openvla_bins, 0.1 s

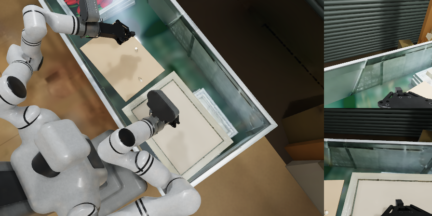R 47 13 849, 45 -22 86, 66 73 -16, 0. L -110 -277 910, 79 -6 61, 24 95 -22, 0. Camera 919, 0 -23 -97

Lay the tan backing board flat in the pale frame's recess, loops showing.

124 122 130 125 127 130 0 128 129 130 128 126 128 0
